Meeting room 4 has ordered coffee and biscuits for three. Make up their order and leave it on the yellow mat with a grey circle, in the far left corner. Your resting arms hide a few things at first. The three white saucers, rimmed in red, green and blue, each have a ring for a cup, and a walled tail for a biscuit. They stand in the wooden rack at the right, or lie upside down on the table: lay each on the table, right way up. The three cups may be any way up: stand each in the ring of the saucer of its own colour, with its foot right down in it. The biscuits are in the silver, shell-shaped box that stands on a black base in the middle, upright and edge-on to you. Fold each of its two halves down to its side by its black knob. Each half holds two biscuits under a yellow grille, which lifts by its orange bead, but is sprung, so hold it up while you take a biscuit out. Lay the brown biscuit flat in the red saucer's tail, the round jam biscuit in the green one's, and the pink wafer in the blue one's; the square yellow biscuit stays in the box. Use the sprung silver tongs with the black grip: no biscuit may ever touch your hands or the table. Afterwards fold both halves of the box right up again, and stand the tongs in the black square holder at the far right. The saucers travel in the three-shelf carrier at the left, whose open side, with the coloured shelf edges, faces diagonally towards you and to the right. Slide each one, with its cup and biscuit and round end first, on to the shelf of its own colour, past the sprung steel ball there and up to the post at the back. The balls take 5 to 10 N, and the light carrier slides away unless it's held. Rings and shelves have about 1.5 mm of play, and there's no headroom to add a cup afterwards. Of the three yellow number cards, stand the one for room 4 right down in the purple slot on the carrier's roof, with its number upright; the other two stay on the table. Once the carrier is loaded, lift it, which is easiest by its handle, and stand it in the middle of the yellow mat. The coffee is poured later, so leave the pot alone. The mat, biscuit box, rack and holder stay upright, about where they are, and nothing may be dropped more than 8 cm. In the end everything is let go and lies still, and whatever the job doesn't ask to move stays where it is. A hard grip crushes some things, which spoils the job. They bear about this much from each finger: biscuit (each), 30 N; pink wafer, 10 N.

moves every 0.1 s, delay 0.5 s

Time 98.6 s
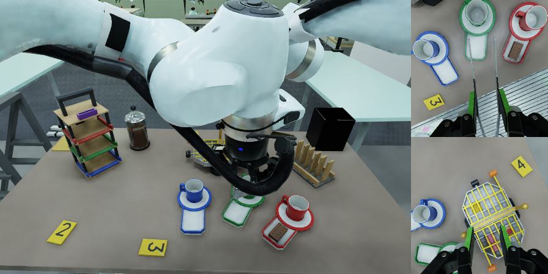C535 R528593409461590519545500590042e600512289 L520597347505597523598500480035e410510284

R548479462495521495500 L462511530509469504500
R549481462494522495500 L464514531509469505500
R549485463494522496500 L465519530508469507500
R548488462494522496500 L465520531507470507500
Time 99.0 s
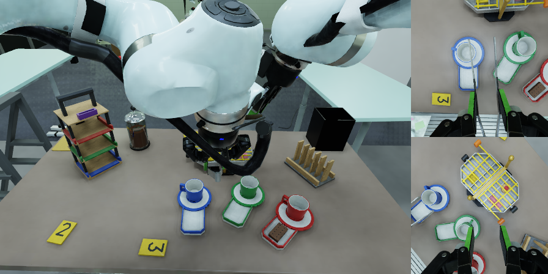C535 R547581394475594524570500571042e604511266 L504597360490593536597500526035e407510283

R541493468495519497500 L464526531506469508500
R533495474496515497500 L465530531506469508500
R521497484497510499500 L465538530504469509500
R515498490498506499500 L467542529503470509500
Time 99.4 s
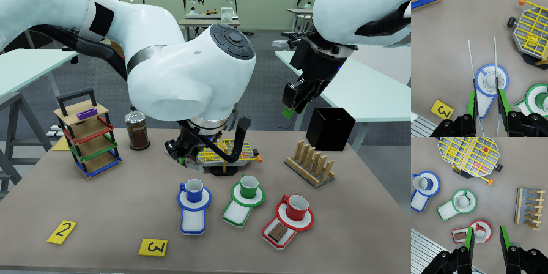C535 R565575380487597523587500549042e605513250 L490603371469587538578500563035e412511285

R506498497 L467547528502471509500
R502499499 L470549527501472508500
L481543518500480505500
L491535511500489503500
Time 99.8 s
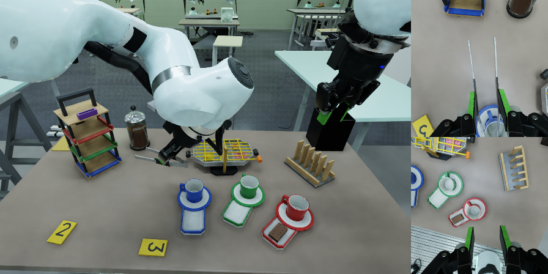C535 R579573368495598518596500528042e604517240 L474615383445579525542500591035e428516294

L500520501501496501500
L500515500
L500508501
L500503500
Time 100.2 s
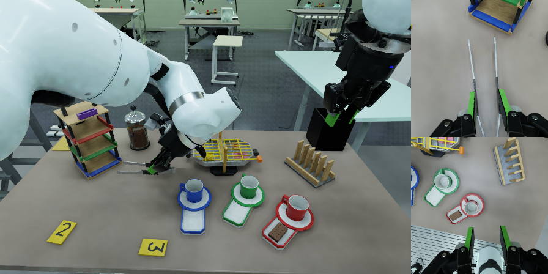C535 R580573367496598518597500526042e604518238 L460638394430571502503501600035e444528306

L500502500
L501502500
L501502500
L501502500
